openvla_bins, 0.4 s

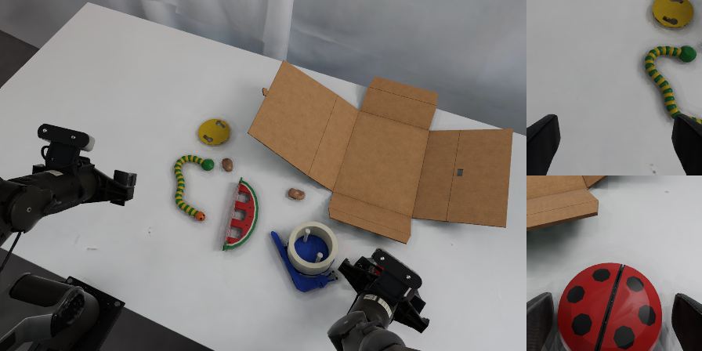R 237 188 706, 49 -18 85, 76 56 -33, 80. L -273 -2 668, 16 -16 97, 97 23 -12, 81. Camera 732, 0 -49 -87

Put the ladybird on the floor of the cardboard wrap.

128 128 128 128 129 128 189 128 128 128 128 128 128 209
